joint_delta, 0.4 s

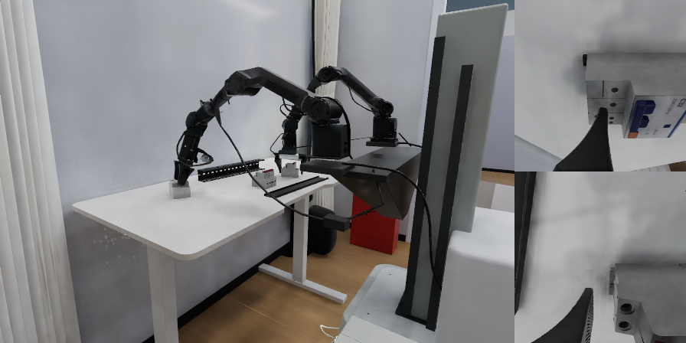R joints 30 141 -78 -16 34 -60, 342 -137 28, 2 -15 -99, 97 25 -2, 97. L joints 1 154 -119 24 50 103, 529 359 60, 15 30 -94, -88 48 1, 72. Camera -316 1052 314, 57 -79 -21, -81 -58 0

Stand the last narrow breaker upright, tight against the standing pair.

R481488510566472427501 L502509493507496499499
